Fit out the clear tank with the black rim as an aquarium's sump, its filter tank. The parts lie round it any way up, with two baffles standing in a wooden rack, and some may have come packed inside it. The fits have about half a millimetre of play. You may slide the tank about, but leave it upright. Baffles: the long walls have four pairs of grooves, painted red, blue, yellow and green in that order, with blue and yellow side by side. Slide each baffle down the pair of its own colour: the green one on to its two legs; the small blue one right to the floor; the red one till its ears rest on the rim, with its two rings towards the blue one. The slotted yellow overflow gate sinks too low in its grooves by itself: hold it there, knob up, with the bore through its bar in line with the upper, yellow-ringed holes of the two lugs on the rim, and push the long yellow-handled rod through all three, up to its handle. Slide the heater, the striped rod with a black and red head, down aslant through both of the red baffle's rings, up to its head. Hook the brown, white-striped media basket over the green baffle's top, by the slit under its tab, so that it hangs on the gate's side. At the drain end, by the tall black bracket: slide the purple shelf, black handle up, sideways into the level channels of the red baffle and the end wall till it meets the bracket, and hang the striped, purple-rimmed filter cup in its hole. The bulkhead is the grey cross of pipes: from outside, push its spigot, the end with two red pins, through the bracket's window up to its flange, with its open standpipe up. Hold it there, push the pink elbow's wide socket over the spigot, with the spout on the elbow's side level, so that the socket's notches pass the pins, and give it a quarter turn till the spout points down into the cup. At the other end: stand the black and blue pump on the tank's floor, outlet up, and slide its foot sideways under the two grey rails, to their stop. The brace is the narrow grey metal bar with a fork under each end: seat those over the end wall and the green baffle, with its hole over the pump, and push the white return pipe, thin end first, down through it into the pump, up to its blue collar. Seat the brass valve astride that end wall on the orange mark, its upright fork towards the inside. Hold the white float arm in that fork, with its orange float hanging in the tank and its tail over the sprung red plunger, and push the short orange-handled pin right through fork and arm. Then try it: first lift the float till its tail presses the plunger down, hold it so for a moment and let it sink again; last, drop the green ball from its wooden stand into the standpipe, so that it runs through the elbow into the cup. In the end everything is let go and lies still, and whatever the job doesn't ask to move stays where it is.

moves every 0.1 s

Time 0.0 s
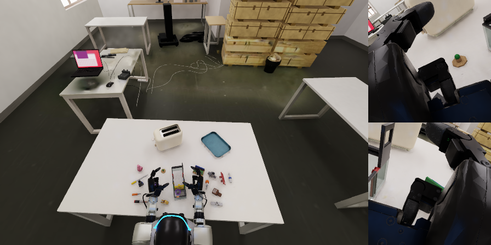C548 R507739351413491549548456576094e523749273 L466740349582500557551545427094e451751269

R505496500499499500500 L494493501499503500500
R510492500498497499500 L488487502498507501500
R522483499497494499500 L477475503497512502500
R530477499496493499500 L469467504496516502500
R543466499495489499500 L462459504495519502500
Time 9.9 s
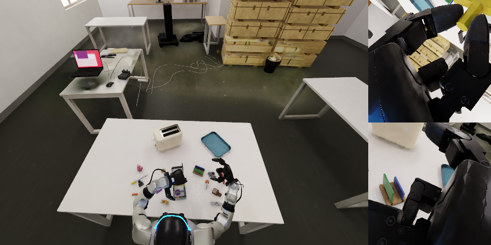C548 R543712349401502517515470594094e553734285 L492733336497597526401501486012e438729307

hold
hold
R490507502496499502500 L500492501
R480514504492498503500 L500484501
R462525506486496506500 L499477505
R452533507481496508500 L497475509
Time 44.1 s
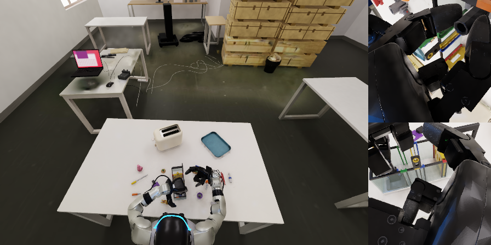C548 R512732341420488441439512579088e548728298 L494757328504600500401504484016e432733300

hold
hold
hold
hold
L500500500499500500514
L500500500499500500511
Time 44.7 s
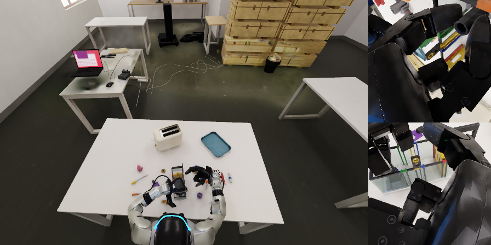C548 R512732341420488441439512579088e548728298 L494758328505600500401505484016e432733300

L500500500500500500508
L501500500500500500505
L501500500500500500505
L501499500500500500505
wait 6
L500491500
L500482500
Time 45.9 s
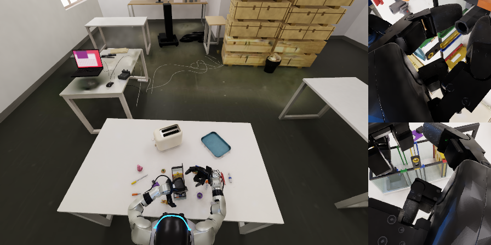C548 R512732341420488441439512579088e548728298 L494757328504600500401504484018e433733300

L501479500502500501500
L501483500504498502500
L503490500507497503508
L505494501509496504508
L505498502510496505520
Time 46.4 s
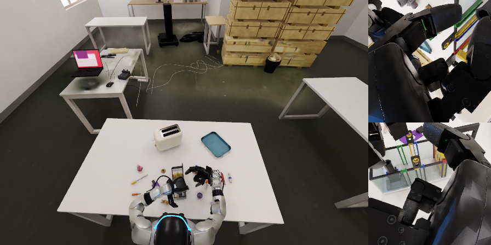C548 R512732341420488441439512579088e548728298 L496751328501600507402503482019e434732301

L504499502511496506519
L504500502511497505527
L504500502510497505522
L502500502507498503517
L501500501503499502512
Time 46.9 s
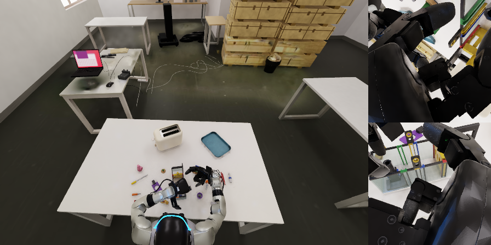C548 R512732341420488441439512579088e548728298 L498750328495598520403499477041e437734302

L500500501501499501509
L499501500501500501507
L499501500501500501506
L499501500501500501506
L500501500501500500505
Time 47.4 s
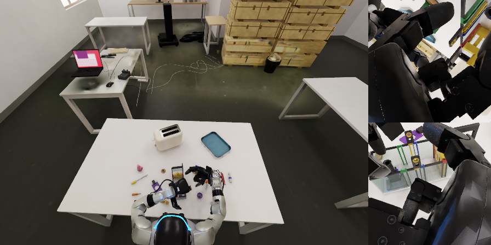C548 R512732341420488441439512579088e548728298 L498750328494598521403499477044e437734302

L500501500500500500505
L500501500500500500505
L500501500500500500505
L500503500500500500505
L499505500500500500505
L499510500500500500505
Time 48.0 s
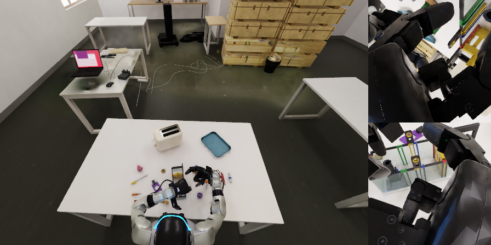C548 R512732341420488441439512579088e548728298 L498751328494598521403499477044e437734301

L499513501500500500505
L499517501500499501505
L499519501501499501505
L499521501500500501505
L498523501500500501505
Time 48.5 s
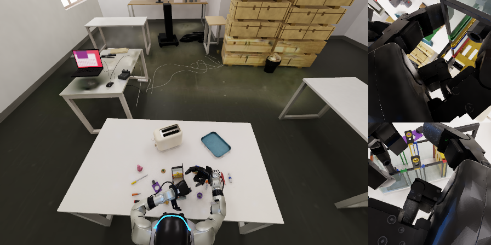C548 R512732341420488441439512579088e548728298 L498759328495597522403500477044e436736299

L499518501500500501505
L499512500500500501505
L499507500
L499504499
L499503499
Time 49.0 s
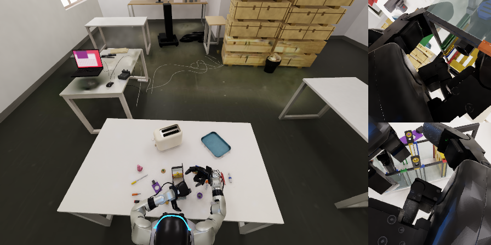C548 R512732341420488441439512579088e548728298 L498762329494597522403499477045e436737298

L499502499
hold
L500502500499499501496
L501502500
L502501501499500500495
L502500502
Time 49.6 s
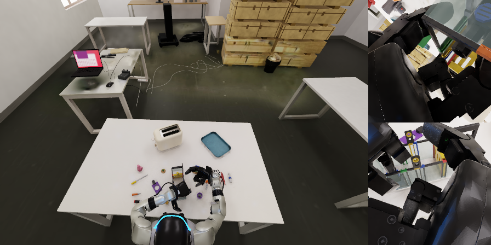C548 R512732341420488441439512579088e548728298 L498763328493597521403498477044e437738298

L503499502500500499492
L504498502501500499493
L504498501501500499484
L502498501501500500487
L502497502501500500491
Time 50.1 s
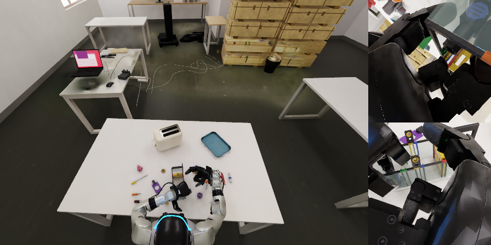C548 R512732341420488441439512579088e548728298 L499764328493598521403498477031e437738298

L501498502
L501498502
L501498501
L500498501501500499518
L500498501501500499518
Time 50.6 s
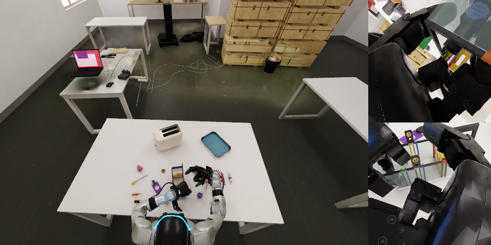C548 R512732341420488441439512579088e548728298 L499763329493598521403498477033e438738298

L501498501501500499511
L501498500500500500509
L500499500500500500507
L500500500500500500506
L500500499500500500506
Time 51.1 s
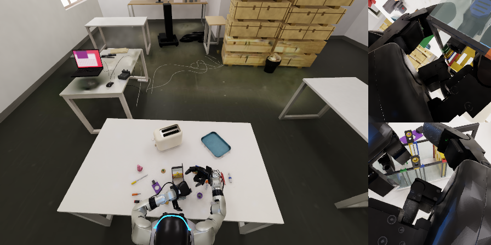C548 R512732341420488441439512579088e548728298 L499763329493597522403498477038e438738298

L500501499500500500505
L500501500500500500505
L500501500499500500505
L500501500499500500505
L500501499499500500505
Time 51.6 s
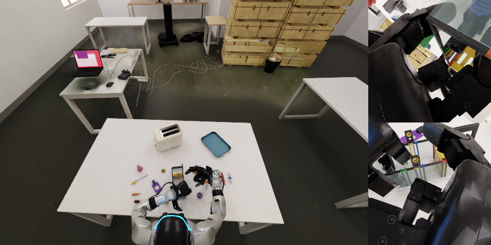C548 R512732341420488441439512579088e548728297 L499763329493597522403498477038e438738298

L500501500500500500505
L500500499500500500505
R504503506501506494489 L500493500500500500505
R508506511503512488489 L500486499500500500505
R511509515504518482475 L500475500500500500505
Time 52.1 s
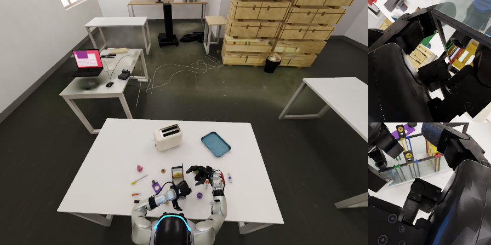C548 R513733344415496447448515584081e550727297 L499760329493597522403498477038e438737299

R514511517505521480477 L500468500500500500505
R515511519505522479465 L500462500500500500505
R515511520505523479474 L499460499500500500505
R517512521506525477476 L499465500500500500505
R519513522506526476485 L499471500500500499505
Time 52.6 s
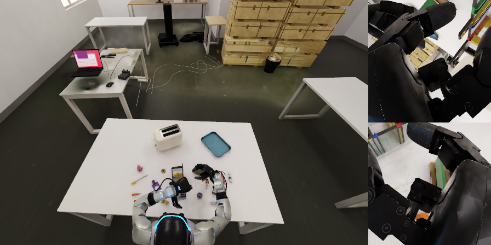C548 R519738352407528478483519597040e554726293 L499745329493597523403498477038e439733304

R521515524507528473492 L500484500499499499505
R522517526507529472500 L500492500500499500505
R522521524507528473500 L500498500500499500505
R521524522506526475500 L499498501501500500505
R517522517505520480493 L499498501500500500505
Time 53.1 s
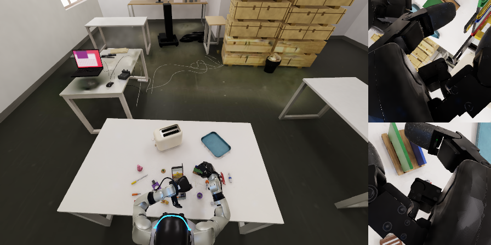C548 R526746361422561516526508596035e552728294 L499742329493597522403498477038e440732305

R515521513503516484493 L500499501500500500505
R513515510503512488491 L500499501500500500505
R512514507502510490494 L499500501500500500505
R509509504501506493500 L499500501500500500505
R507506502500503496500 L500500501500500500505
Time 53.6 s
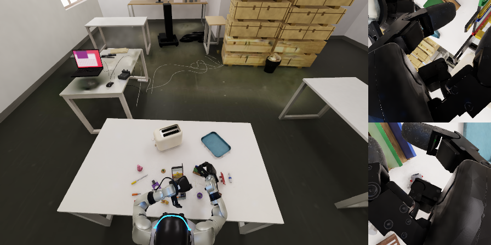C548 R529751364433569527539501592028e550730295 L499742329493597522403499477038e439731305

R506504500500502497500 L500500501500500500505
R505502500 L500500500500500500505
R504502500 L500500500500500500505
R503502500 L500500500500500500505
R503501500 L500500500500500500505
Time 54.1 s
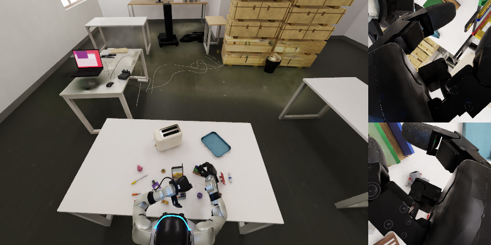C548 R530751364435571528540500592028e550730295 L499742329493597522403498477038e439731305

L500500500500500500505
L500500500500500500505
L500500500500500500505
L500500500500500500505
R498505502 L500500500500500500505
R496508502 L500500500500500500505
R494511503 L500500500500500500505
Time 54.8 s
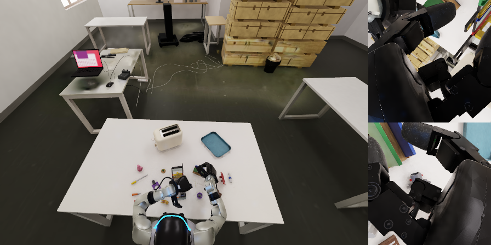C548 R529753365435571529540500592028e549731295 L499742329493597522403498477038e439731305

R495510502499500501500 L500500500501500500505
R496510502 L500500500501500500505
R497509502 L500500500500500500505
R497509501 L500500500500500500505
R497508501 L500500500500500500505
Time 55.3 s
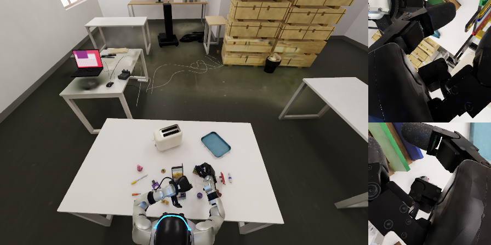C548 R527756366435570528540501592027e547732295 L499742329494597522403499477038e439731305

R498506501 L500500500500500500505
R498504500 L500500500500500500505
R499502500500500499474 L500500500500500500505
R499501500500500500474 L500500500500500500505
R498501500500500500484 L500500500500500500505
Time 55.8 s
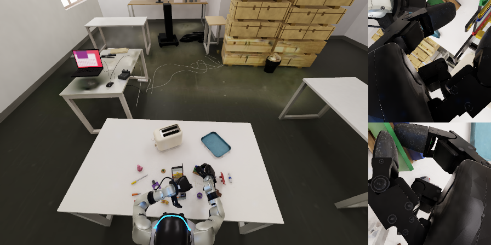C548 R527757366435571529541500591004e546732295 L499742329494597522403499477038e439731305

R498501500 L500500500500500500505
L500500500500500500505
L500500500500500500505
L500500500500500500505
L500500500500500500505
L500500500500500500505
L500500500500500500505
L500500500500500500505
L500500500500500500505
R500498500 L495500496499501496510
R500496500 L491499493498503492510
R500494501 L484497486496506485518
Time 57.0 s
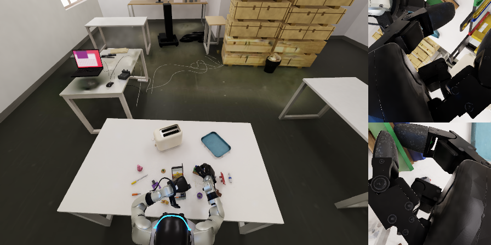C548 R527757366435571528541501591004e546732295 L496743328499598520403504478042e435732302

R500493501 L481494482495509480517
R500490502 L475492476494512474527
R501487502 L471490473493514469523
R500483499502498500499 L473489473494514470528
R499479495502497500499 L476487476495513472522
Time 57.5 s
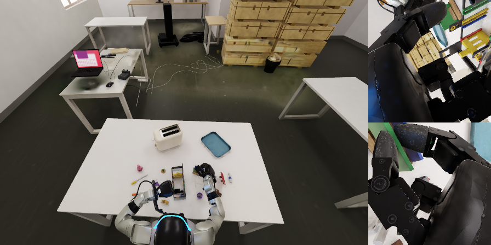C548 R527754365435571526539502592004e547731295 L483741318536593507408537490067e419731285

R495478488502494500499 L482489481496511476522
R493480483502491500499 L483492485495508481517
R490479475503488500499 L487494489496506486515
R488477470503485500499 L490496491496504490512
R485473465503483500499 L492497493497503492512
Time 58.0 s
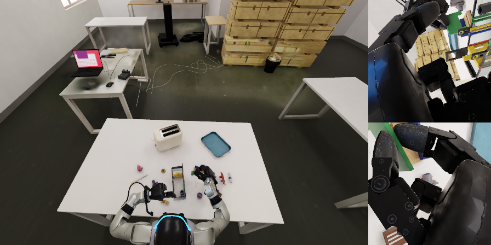C548 R522747355432571516523501597004e553730291 L477739313556583499417556497083e416729279

R484472464503482500499 L493498494497502493510
R483474466503483500499 L495498496497501495508
R486477470503485500499 L497499497498501497506
R488481475503488500499 L498499498498500498505
R488484478502490500499 L499499499498500498505
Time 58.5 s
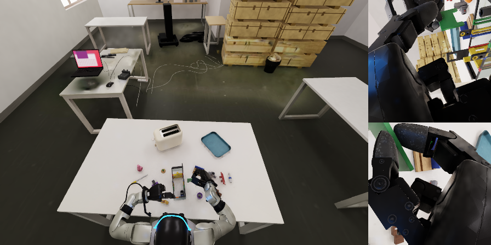C548 R515738342430571500499498600004e558727287 L476739312560580497420560498087e415729278

R480488480502491500499 L499499499498499499505
R473490480502491500499 L499499499498499499505
R466496487502493500499 L500499499498500499505
R463503492501496500499
R467508498
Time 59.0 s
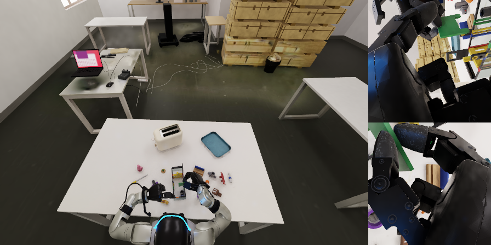C548 R500736336429570493487497599004e553729292 L476738312561579496421561496088e415729277

R472509501
R482511502
R489511504500503499499
R496508504
R499504503
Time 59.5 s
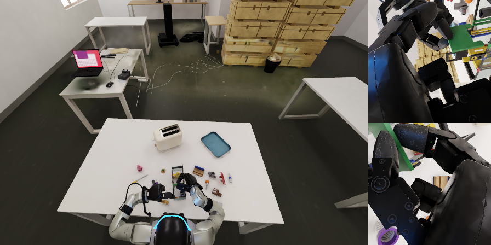C548 R492740336430571493487497599004e546732296 L476738312561579495420560496088e415729277

R503502502
R503501502
R502500502
R502499502
R502499502
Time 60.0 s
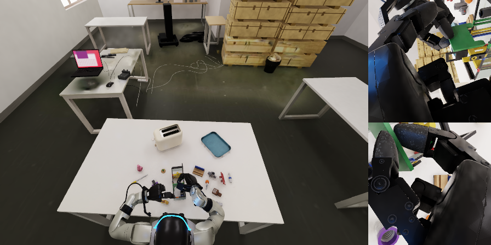C548 R493740336430571494488497599004e546732295 L476738312560579495420560496088e415729277

hold
hold
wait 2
R500503500
R500506500501501501499
R500505500
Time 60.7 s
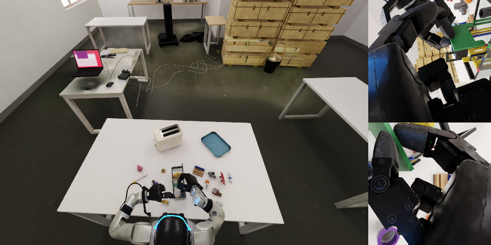C548 R493741336429570495490496599004e546733294 L476738312560579495420560496088e415729277

R499505500
R498505500
R499507500
R499507499
R499505499
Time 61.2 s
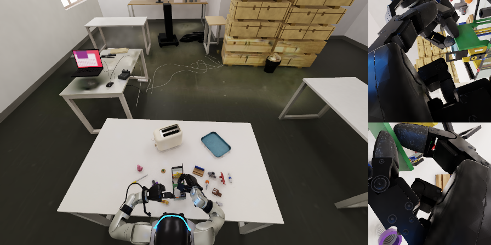C548 R493744336429570496490496599004e547734293 L476738312560579495420560496088e415729277

R499503500
R499501500
hold
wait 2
R500506500
R500510500
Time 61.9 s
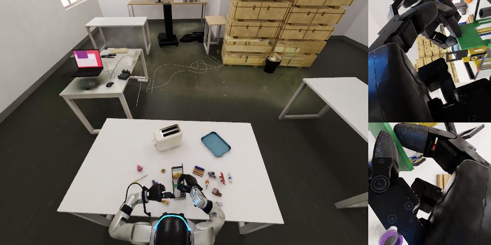C548 R493745336429570496490496599004e547734292 L476738312560579495420560496088e415729277

R500510500
R499509500
R499509500
R500509500
R500508500
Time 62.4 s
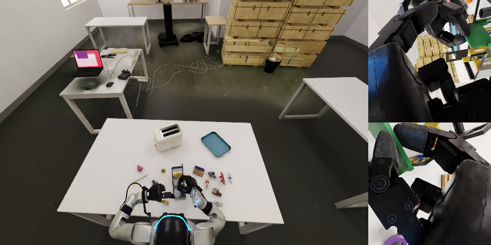C548 R493749336429570495490496599004e547736290 L476738312560579495420560496088e415729277

R500507500
R500507500
R500505500
R500503500
hold
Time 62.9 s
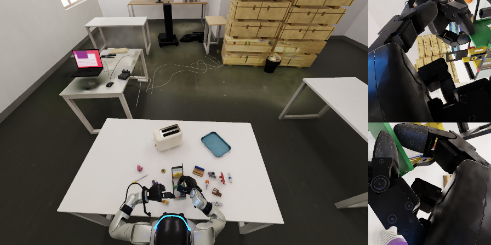C548 R493751336429570495489496599004e547736289 L476738312560579495420560496088e415729277

hold
hold
R500500500500501499521
R500500500500500499521
R500500500500500500515
R500500499500500500510
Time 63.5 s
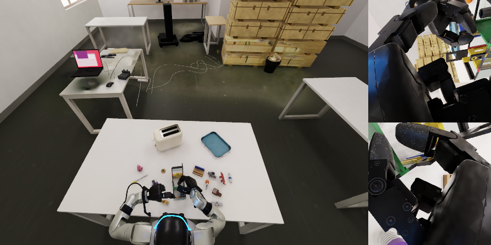C548 R493752337429571496490496599012e547736289 L476738312560579495420560496088e415729277

R500500499500500500508
R500500499500500500506
R500500499500500500505
R500500499500500500505
R500500500500500500505
